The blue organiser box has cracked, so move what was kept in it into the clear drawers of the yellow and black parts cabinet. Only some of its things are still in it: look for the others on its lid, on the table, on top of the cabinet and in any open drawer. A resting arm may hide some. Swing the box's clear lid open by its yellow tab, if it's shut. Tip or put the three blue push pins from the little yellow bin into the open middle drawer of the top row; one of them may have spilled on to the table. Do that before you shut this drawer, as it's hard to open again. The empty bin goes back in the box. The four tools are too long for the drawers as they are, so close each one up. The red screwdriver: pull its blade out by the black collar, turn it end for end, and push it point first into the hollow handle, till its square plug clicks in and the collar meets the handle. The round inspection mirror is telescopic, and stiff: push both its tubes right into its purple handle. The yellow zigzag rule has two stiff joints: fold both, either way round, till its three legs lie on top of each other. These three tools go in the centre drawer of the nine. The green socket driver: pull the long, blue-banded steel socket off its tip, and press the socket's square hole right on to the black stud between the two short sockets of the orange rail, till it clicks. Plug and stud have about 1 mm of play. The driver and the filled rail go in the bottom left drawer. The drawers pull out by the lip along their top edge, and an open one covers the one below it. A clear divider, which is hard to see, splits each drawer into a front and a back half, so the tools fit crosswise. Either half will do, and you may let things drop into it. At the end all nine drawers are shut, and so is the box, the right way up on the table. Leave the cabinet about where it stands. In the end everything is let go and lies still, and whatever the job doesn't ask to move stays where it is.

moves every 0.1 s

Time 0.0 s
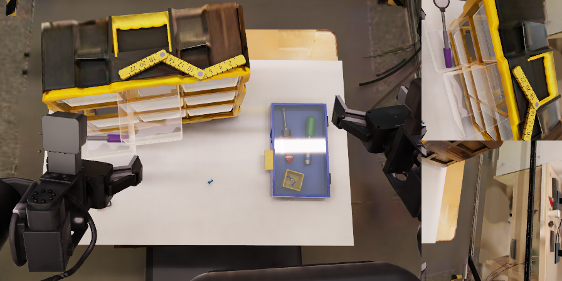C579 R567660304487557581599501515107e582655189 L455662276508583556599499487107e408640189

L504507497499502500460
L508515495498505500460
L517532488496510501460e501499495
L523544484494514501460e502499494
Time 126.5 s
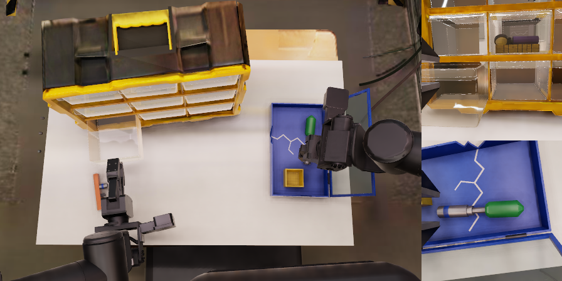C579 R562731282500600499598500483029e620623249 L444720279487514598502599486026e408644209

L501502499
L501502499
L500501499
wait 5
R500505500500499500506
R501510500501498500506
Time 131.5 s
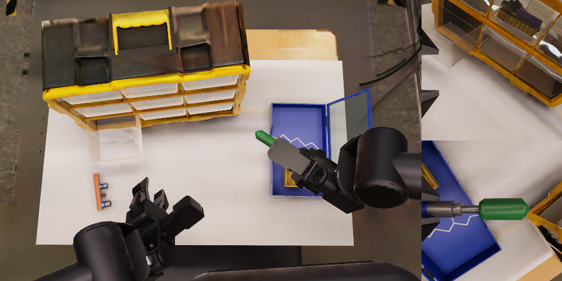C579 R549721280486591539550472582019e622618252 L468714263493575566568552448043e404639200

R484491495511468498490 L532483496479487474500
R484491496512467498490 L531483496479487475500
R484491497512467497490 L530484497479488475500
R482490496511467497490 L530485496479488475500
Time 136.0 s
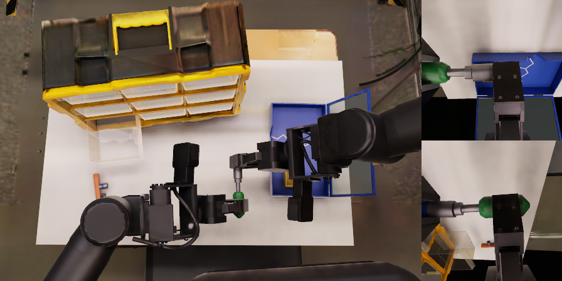C579 R513705276429571499429429500019e600594278 L517706253570571506571430498024e426652191

L500500500500500500477
L500500500500500500477
L500500500500500500477
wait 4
R500500502
R500500503
R501500508
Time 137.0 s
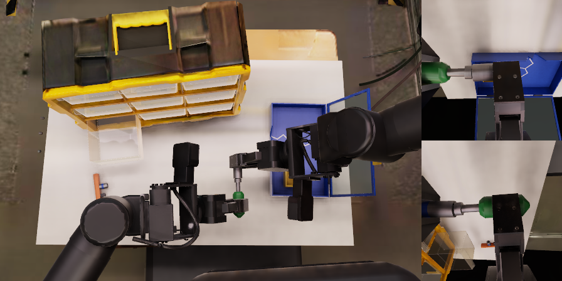C579 R513705276429570498430429500019e599594278 L517706253570571507571430498024e426652191

R501500512
R501500518
R501500522
R500500514
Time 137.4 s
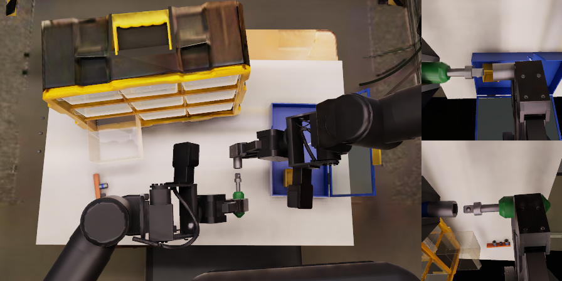C579 R513705282429571499429429500019e598593279 L517706253570571506571430498024e426652191

R500501509
R501501504
hold
hold
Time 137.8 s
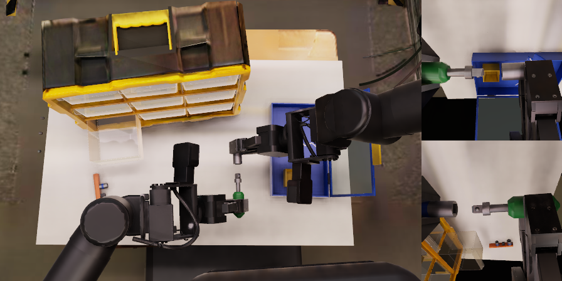C579 R513705284429571499429429499019e598593279 L517706253570571506571430498024e426652191

hold
L496495500
L491491499
L475487504503507505490
L463485508506514509490
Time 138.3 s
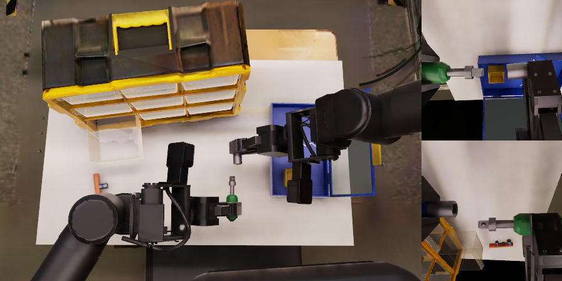C579 R513705284429571499429429499019e598593279 L511702252568574502573433492024e421650194

L453486518511520514490
L450489520513524517490
L450491523513526517490
L450493524513526517490
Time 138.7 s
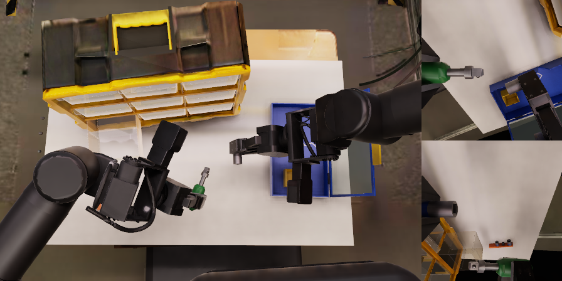C579 R513705284429571499429429500019e598593279 L491699257548587494577454456024e410644212

L449498526513526516490e477474549
L450502527512526515490e481474542
L448507530512525515490
L451509530511525513490
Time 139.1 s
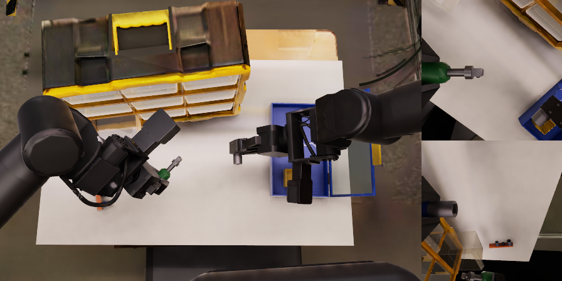C579 R513705284429571499429429499019e598593279 L471701267528596495563478426024e402634228

L448512531511526514490e471446531
L446515531511528514490e473443528
L444517530510527514490e480452519
L448517525509525514490
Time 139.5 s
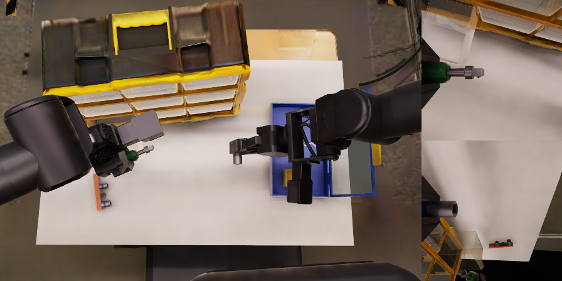C579 R513705284429571499429429499019e598593279 L451707280509600503534500406024e393616236

L458514519507520511490
L467511515505515508490
L477507511503509506490
L485504507502505504490
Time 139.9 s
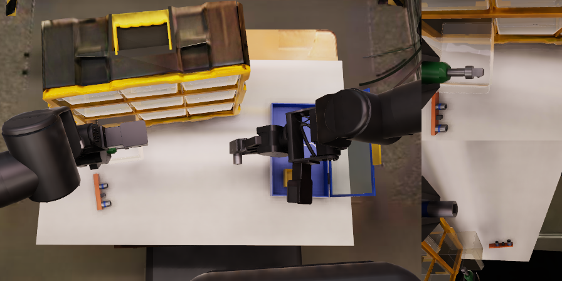C579 R513705284429571499429429500019e598593279 L439712285500600508514508401024e391611236

L494501504501503501490
L497500502
L498499502
L499499502
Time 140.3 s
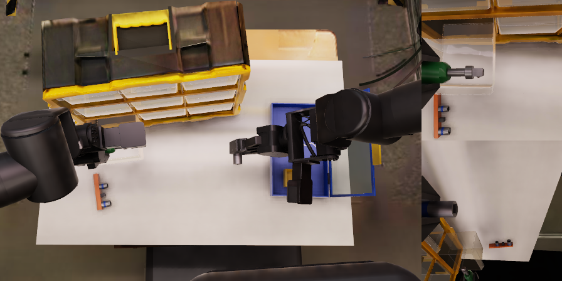C579 R513705284429571499429429500019e598593279 L438712285499600508513508401024e390611236

L499499502
L499499502
L499499502
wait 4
L499504501
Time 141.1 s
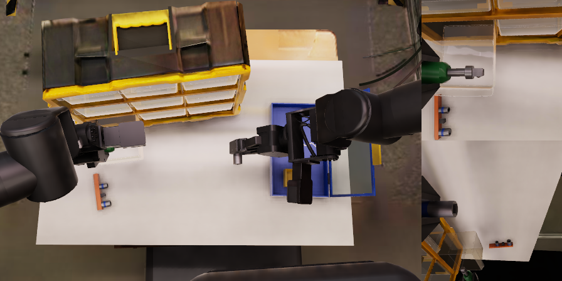C579 R513705284429571499429429500019e598593279 L438712286499600509513509401024e390611236

L499507502
L500516503
L502524504
L501524503
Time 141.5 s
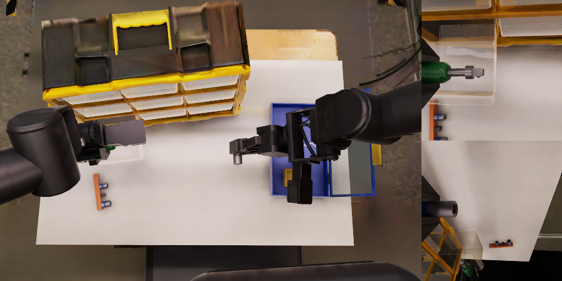C579 R513705284429571499429429500019e598593279 L437718288499600509513509401024e392613238

L501520503
L501514502
L502509501
L502505499
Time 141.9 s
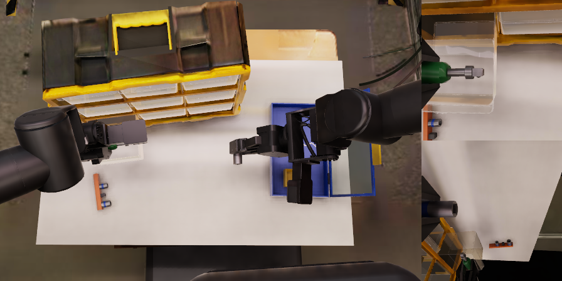C579 R513705284429571499429429500019e598593279 L437723289499600509513509401024e394616239

L503502499
L502501499
L502501499
L502501499
L502501499
L502501499
hold
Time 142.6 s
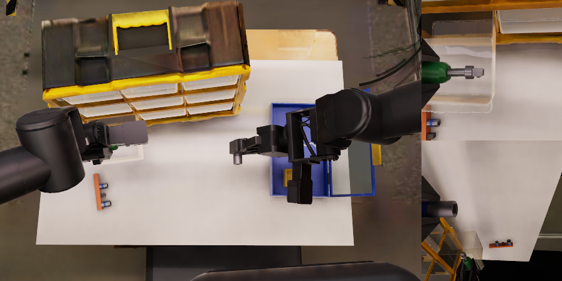C579 R513705284429571499429429500019e598593279 L437723289499600509513509401024e394616239

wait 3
L500500500500500500514
L500500500500500500511
L500500500500500500509
hold
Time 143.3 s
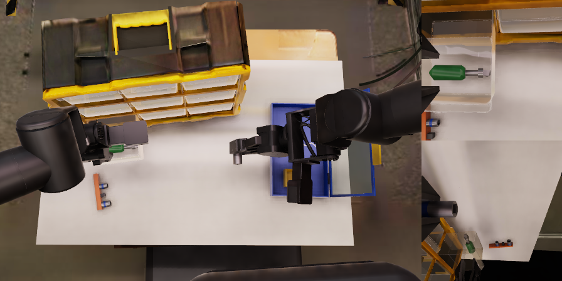C579 R513705284429571499429429500019e598593279 L437723288499600509513509401033e394616239

hold
hold
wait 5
L501493499
L501487497
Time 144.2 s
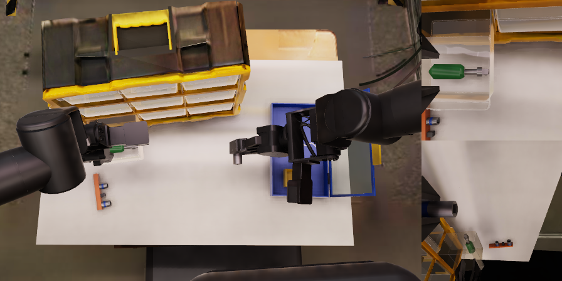C579 R513705284429571499429429500019e598593279 L438722288499600509512509401033e393615238

L499474493501501500500
L498465489501503500500
L494471480502515500500
L491481473502526500500
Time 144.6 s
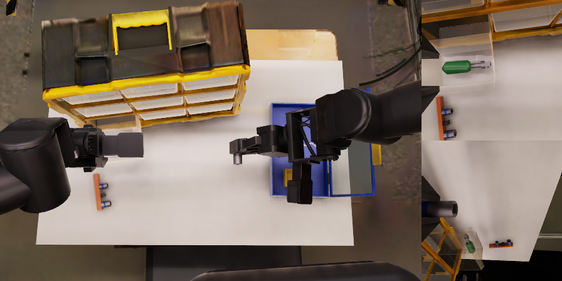C579 R513705284429571499429429500019e598593279 L438711282501599512496512401033e388607232

L486489463501530500500
L485490463502532500500
L483491462502532500500
L485491463502532500500
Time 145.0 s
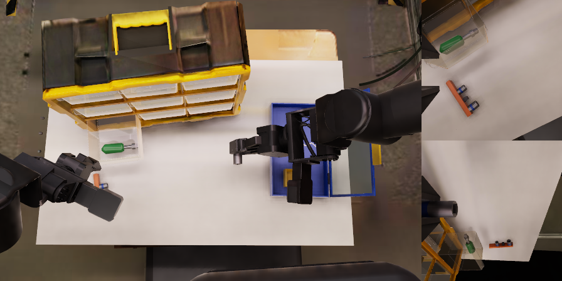C579 R513705284429571499429429500019e598593279 L434707268508599514450516415033e382597217

L484495468502531502500
L485501473502530503500
L486515486504529506500
L488525496506527509500
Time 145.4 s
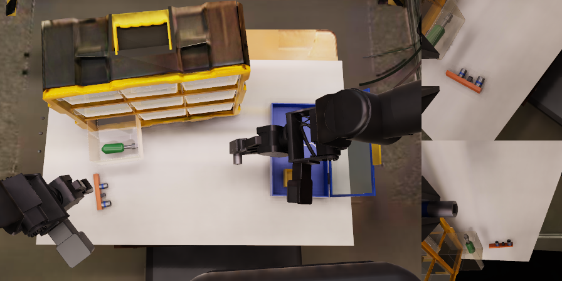C579 R513705284429571499429429500019e598593279 L429709260508598515417515446033e381594212

L493538506507525511500
L495546513508523512500
L497542514507518511500
L498535511505514509500
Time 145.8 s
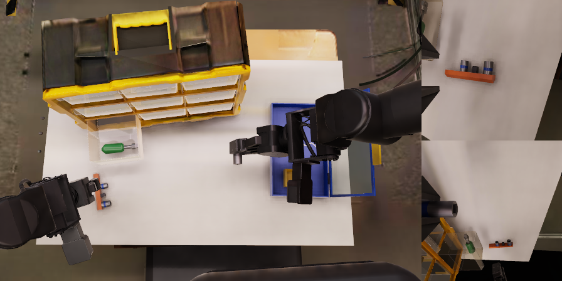C579 R513705284429571499429429500019e598593279 L427725265499597525403505475033e384604221

L497523507503510506500
L497515504502506504500
L498507502501502502500e502507499
L499503500e501505496
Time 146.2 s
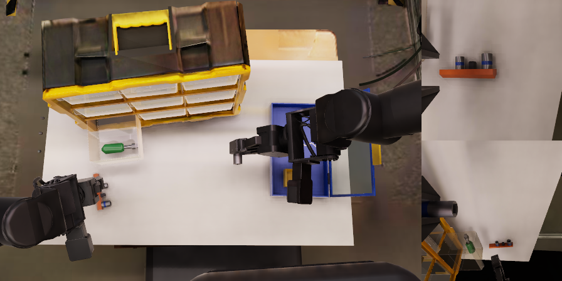C579 R513705284429571499429429500019e598593279 L427731267496596528402501483033e386608225

L498500500
L497500500
L497499501
L497499501
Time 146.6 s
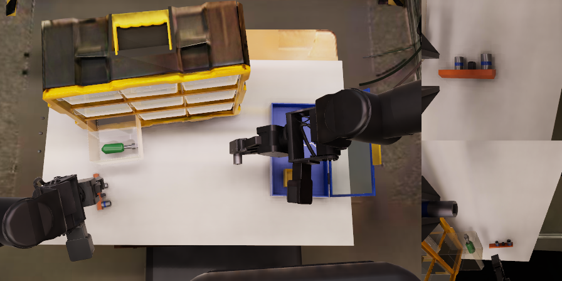C579 R513705284429571499429429500019e598593279 L427731267496596528402501482033e386609224

L498499501
hold
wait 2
L499504504
L498509508
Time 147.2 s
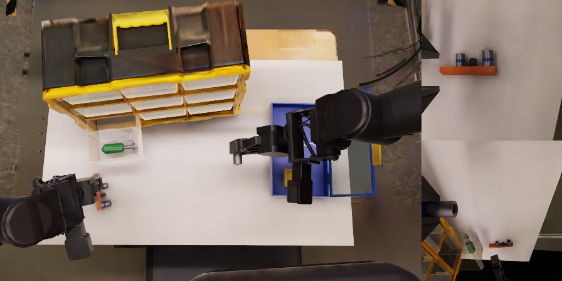C579 R513705284429571499429429500019e598593279 L426732268495596528402500482033e386610225

L499518513
L499525516
L500525510
L501522502
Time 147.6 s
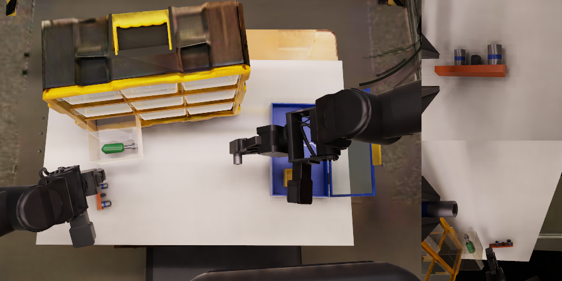C579 R513705284429571499429429500019e598593279 L425740273495596528402501482033e390615229

L501515498
L502510498
L502505499
L502503498
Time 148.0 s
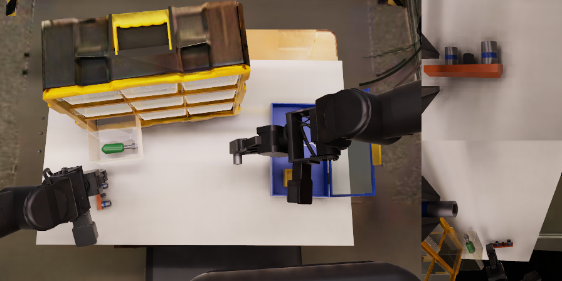C579 R513705284429571499429429500019e598593279 L425743273495596528402500482033e391617230

L502502498
L502502498
L502501499
L502501499
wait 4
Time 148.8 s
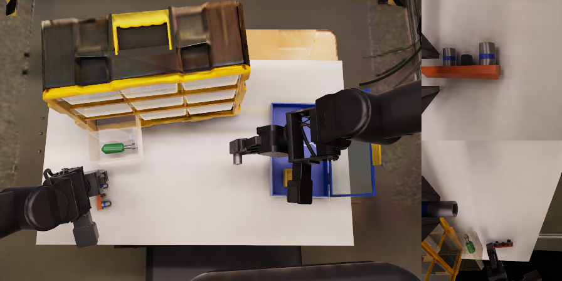C579 R513705284429571499429429500019e598593279 L425744272496596528402501482033e391618230

L500500500500500501466
L500500500500500501466
L500500500500500500478
L500500500500500500487
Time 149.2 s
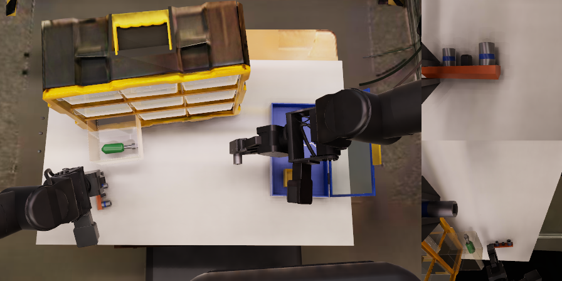C579 R513705284429571499429429500019e598593279 L425744272495596528402500482014e391617230

L500500500500500500487
L499500500500500500487
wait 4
L500494497
L500488494
L505476489498498499490
L509466485497497497490
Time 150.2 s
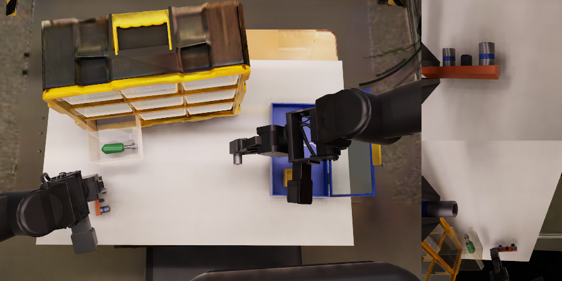C579 R513705284429571499429429500019e598593279 L426737268496597525402501481014e389614228

L528467484492489490490
L542473483486481485490
L553476487485479482490
L552478489486478483490
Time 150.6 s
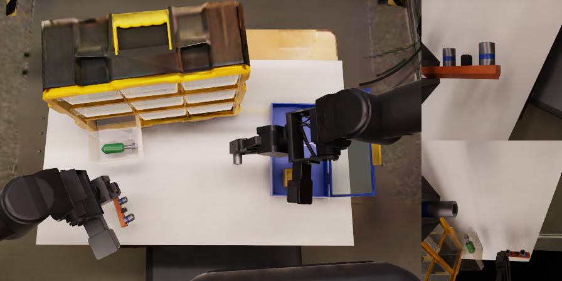C579 R513705284429571499429429500019e598593279 L443727260513599507413515453014e387610226

L554480493487476485490
L557482495487476486490
L560485499488475488490
L561487503489473491490
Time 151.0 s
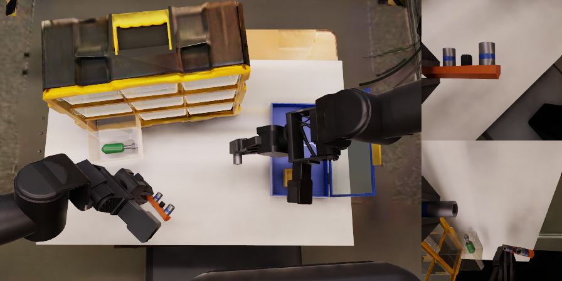C579 R513705284429571499429429500019e598593279 L465721260530595498441517421014e390615229

L565487505489473491490e519532508
L565487505489473491490e522536507
L562488505490473492490
L560487505490475492490
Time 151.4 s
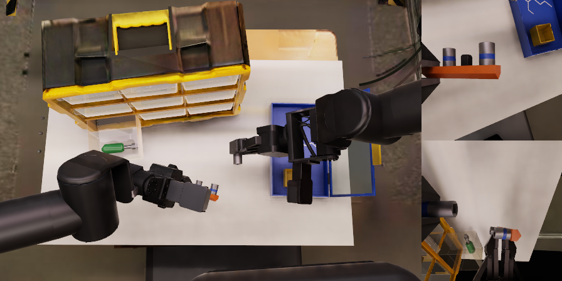C579 R513705284429571499429429500019e598593279 L490717262541591498478507403014e398628232

L551488505492480493490
L541490505494483494490
L527493503496488496490
L518495501497493497490
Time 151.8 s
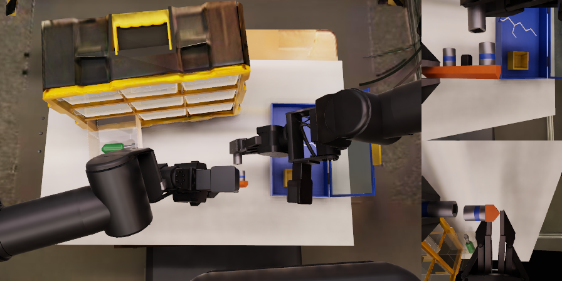C579 R513705284429571499429429500019e598593279 L503714264547588500500500400014e407637233

L509497501499497499490
L504499501
L502499501
L502499501
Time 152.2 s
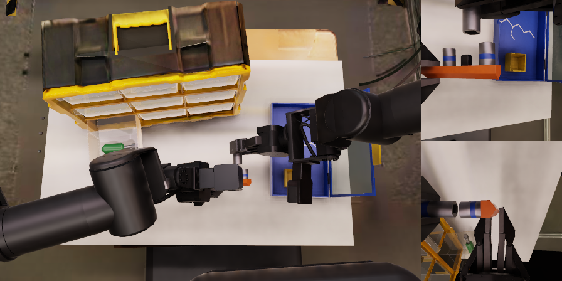C579 R513705284429571499429429500019e598593279 L505713264548588500502500400014e408639233

L502499501
L501499501
L501499500
hold
R499500499
R498501497
R497502493
R497503490
R498502489
